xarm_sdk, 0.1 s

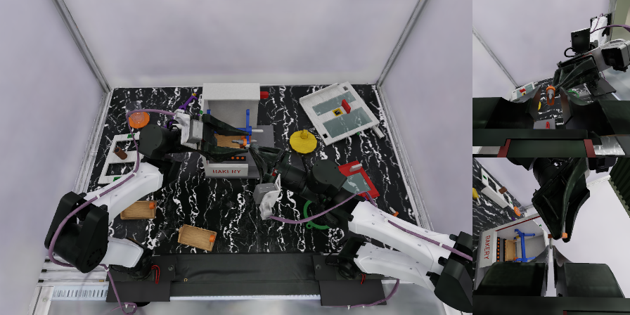R 224 -24 319, 45 89 9, 23 -21 95, 6. L 230 6 351, -9 -97 23, -96 2 -29, 40. Camera -183 11 959, 52 1 -86, 0 -100 -1
right.set_servo_cartesian([223.7, -24.0, 319.4, 84.7, -17.6, 155.0])
right.set_gripper_position(59)
left.set_servo_cartesian([230.5, 6.4, 350.9, -52.0, -68.3, 138.5])
left.set_gripper_position(395)

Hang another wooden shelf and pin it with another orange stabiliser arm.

right.set_servo_cartesian([224.2, -24.4, 319.3, 84.7, -17.7, 154.8])
right.set_gripper_position(0)
left.set_servo_cartesian([230.0, 6.4, 350.8, -52.3, -68.3, 138.7])
left.set_gripper_position(0)
